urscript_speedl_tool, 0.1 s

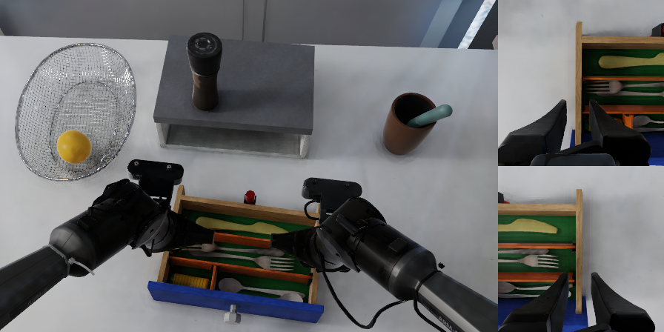R 133 760 267, 3 98 21, 99 0 -13, 25. L -111 762 299, 3 96 27, 99 1 -14, 26. Camera 861, 2 87 48, 100 -3 0

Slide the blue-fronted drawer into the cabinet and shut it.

speedl(in_tool([-0.005, -0.008, 0.077, 0.02, 0.02, 0.00]), a=5) # right
rq_move(193) # right
speedl(in_tool([-0.006, 0.002, 0.076, -0.06, 0.02, -0.02]), a=5) # left
rq_move(189) # left
